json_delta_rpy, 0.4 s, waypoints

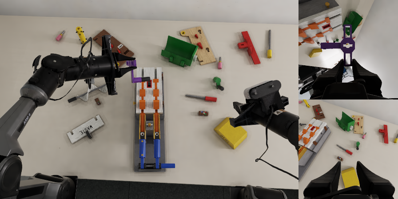R 254 -240 216, 60 28 -75, 42 -91 0, 33. L 349 90 250, 41 -77 -49, 84 12 53, 18. Camera -3 12 840, 38 3 -93, 5 -100 -1

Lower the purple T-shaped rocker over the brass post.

{"right": {"position": {"x": 0.0, "y": 0.0, "z": -0.1}, "grip": 0.36}, "left": {"position": {"x": -3.3, "y": -31.5, "z": 58.5}, "rotation": {"roll": -20.2, "pitch": 7.6, "yaw": 0.2}, "grip": 0.06}}
